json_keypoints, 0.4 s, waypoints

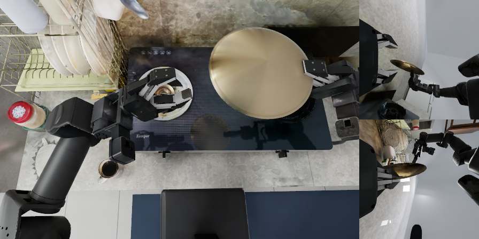R 405 -94 485, 1 87 50, -1 -50 87, 4. L 388 153 462, 20 -88 42, -21 -46 -86, 64. Camera 210 158 826, 28 -1 -96, -2 -100 0
{"right": {"points": [403.7, -198.3, 425.4, 405.5, -88.3, 474.8, 405.2, -100.2, 495.5]}, "left": {"points": [364.1, 259.0, 411.6, 379.1, 133.6, 426.1, 396.9, 172.4, 498.8]}}

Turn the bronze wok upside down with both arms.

{"right": {"points": [384.8, -226.9, 408.9, 407.4, -118.9, 457.3, 405.7, -128.3, 474.9]}, "left": {"points": [294.2, 295.0, 404.0, 313.3, 161.7, 387.2, 381.2, 220.3, 476.6]}}
